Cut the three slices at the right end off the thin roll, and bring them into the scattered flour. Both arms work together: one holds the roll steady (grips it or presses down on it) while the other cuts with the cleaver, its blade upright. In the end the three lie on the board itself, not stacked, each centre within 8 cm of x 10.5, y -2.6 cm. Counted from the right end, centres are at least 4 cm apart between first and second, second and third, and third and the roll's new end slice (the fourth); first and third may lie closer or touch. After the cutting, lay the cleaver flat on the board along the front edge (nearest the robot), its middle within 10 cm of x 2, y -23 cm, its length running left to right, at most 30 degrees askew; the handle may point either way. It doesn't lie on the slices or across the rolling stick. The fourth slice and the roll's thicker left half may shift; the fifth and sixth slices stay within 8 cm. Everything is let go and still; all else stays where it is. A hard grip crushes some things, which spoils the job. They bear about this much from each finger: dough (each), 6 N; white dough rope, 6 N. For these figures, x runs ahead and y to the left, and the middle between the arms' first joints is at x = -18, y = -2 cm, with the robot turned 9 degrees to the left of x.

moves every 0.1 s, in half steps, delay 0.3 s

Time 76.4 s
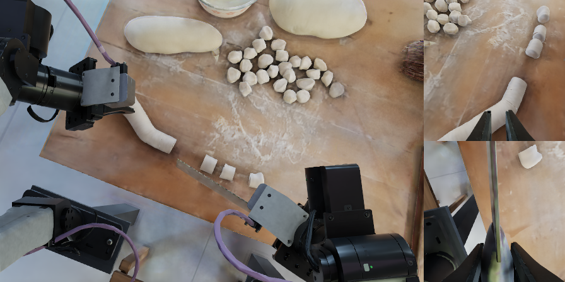C582 R536658234489599501555505583022 L471657285569573497503493400011

R507550515506502494490
R506546517507502496490
R511532526509502492490
R515516535513502490490
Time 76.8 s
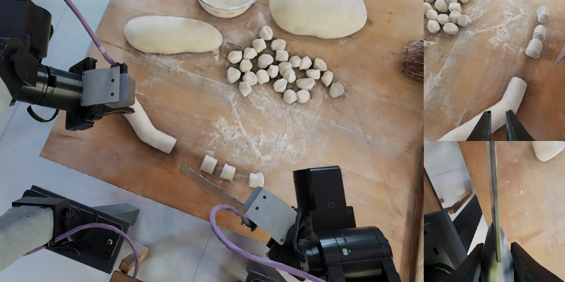C582 R536667232490599498557507582022 L471657285569573497503493400011

R516504544513500490490
R514502550509500492490
R515498554507500493490
R515492562509500495490
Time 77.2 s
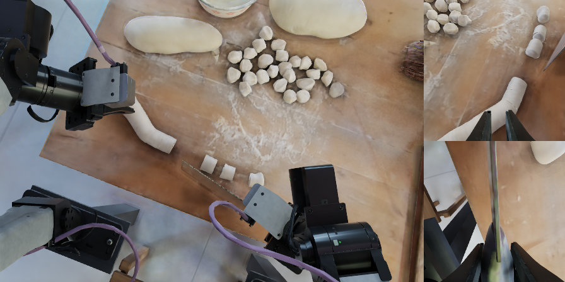C582 R536672235491600500557505582022 L471657285569573497503493400011

R518488567510500494490
R518488567510498494490
R530488568510498494490
R539488570510498494490
